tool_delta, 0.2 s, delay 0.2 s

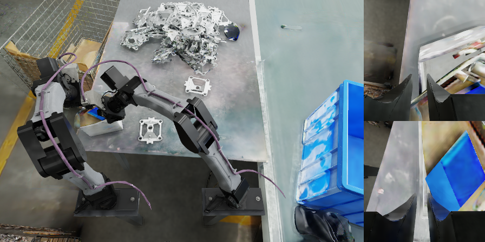R -269 769 431, -71 68 -16, -26 -5 96, 13. L -390 755 496, -5 85 52, 99 -1 11, 18. Camera 876, 2 87 49, 100 -2 0

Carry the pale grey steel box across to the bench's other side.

R487496512502499501501 L500500500500500500499
